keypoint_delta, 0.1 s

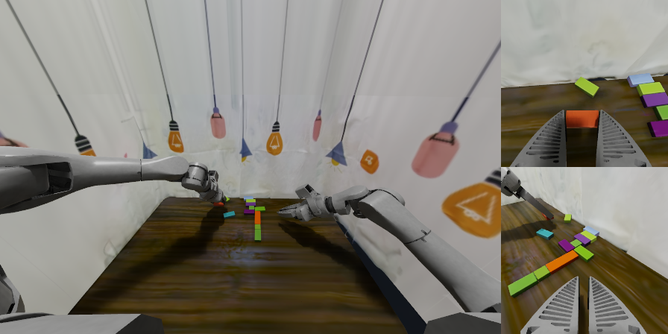R 151 513 523, -57 65 51, 67 0 74, 14. L -169 527 613, 5 83 56, 100 0 -10, 56. Base. Camera 584, 0 46 89, 100 0 0

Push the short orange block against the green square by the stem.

R494501500495501493501501501 L511500491490498502509498501 B500500500
